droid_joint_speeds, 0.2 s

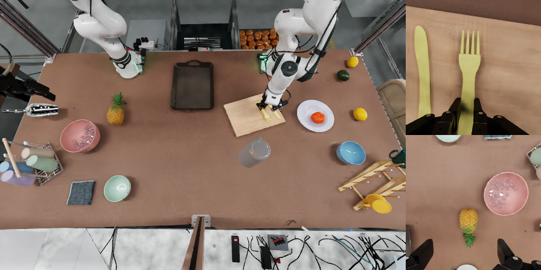R joints 5 -1 -9 -91 0 84 -5, 520 -556 455, -11 0 -99, 4 -100 0, 89. L joints -7 -1 -16 -163 1 161 -51, 331 389 42, -1 1 -100, 44 -90 -2, 21. Camera 824 28 930, -33 -2 -94, 0 100 -2

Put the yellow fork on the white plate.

[0.00, 0.00, 0.00, 0.00, 0.00, 0.00, 0.00, 0.00, 0.10, -0.49, 0.36, -0.03, -0.02, -0.46, 0.49, 0.99]
